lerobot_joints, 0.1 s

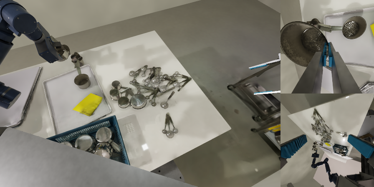R joints 160 -62 57 73 88 -99 -80, 552 -320 296, 9 66 -74, -87 -32 -39, 92. L joints -120 -52 110 -107 -36 108 24, 544 581 188, 24 10 -96, -72 -65 -25, 4. Torso joints 551. Base. Head 15 60. Camera 152 21 709, 48 14 -87, 27 -96 -1
{"right_j1.pos": 160.1, "right_j2.pos": -62.4, "right_j3.pos": 57.4, "right_j4.pos": 73.5, "right_j5.pos": 87.8, "right_j6.pos": -99.2, "right_j7.pos": -79.5, "right_grip.pos": 100, "left_j1.pos": -119.7, "left_j2.pos": -52.4, "left_j3.pos": 109.8, "left_j4.pos": -106.5, "left_j5.pos": -36.5, "left_j6.pos": 108.1, "left_j7.pos": 24.0, "left_grip.pos": 5, "t1.pos": 550.9, "forward.pos": 0.0, "left.pos": 0.0, "turn_left.pos": 0.0, "pan.pos": 15.1, "tilt.pos": 60.0}

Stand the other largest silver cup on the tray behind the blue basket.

{"right_j1.pos": 160.1, "right_j2.pos": -62.4, "right_j3.pos": 57.4, "right_j4.pos": 73.4, "right_j5.pos": 87.8, "right_j6.pos": -99.2, "right_j7.pos": -79.5, "right_grip.pos": 100, "left_j1.pos": -119.2, "left_j2.pos": -51.5, "left_j3.pos": 111.6, "left_j4.pos": -101.5, "left_j5.pos": -32.2, "left_j6.pos": 104.6, "left_j7.pos": 25.0, "left_grip.pos": 0, "t1.pos": 550.9, "forward.pos": -0.1, "left.pos": -0.1, "turn_left.pos": 0.0, "pan.pos": 14.9, "tilt.pos": 59.8}
